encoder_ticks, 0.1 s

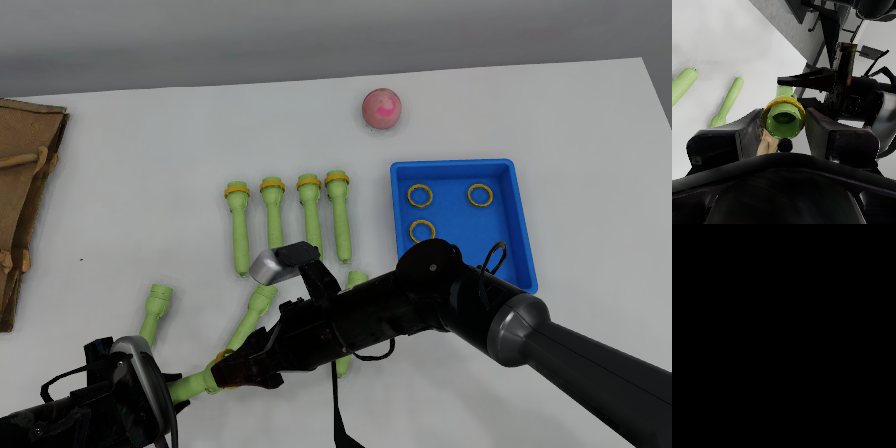R joints 32 115 -69 84 54 -49, 242 109 214, -18 87 -46, -39 37 85, 39. L joints -7 73 -31 -39 39 97, 222 187 174, 28 -46 -84, 94 29 16, 22. Camera 166 18 747, 38 -4 -92, -8 -100 0
2410,3358,1263,3001,2667,1492,39,1965,2879,1699,1603,2497,3150,22

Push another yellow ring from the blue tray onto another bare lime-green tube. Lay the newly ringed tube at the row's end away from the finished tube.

2416,3364,1260,3007,2663,1484,0,1965,2879,1699,1603,2496,3150,0
